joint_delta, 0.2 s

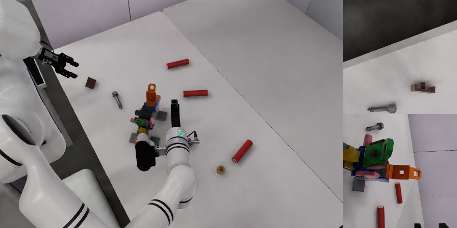R joints 17 83 -123 -80 -41 -36 -8, 395 -79 204, 45 82 -36, 17 31 93, 28. L joints 31 -61 132 98 173 -17 -34, 198 338 96, 63 -32 -71, 44 90 -1, 54. Camera 115 -540 935, 29 50 -82, 86 -51 0

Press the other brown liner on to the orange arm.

R500500500500500500500499 L468494537449453448552501
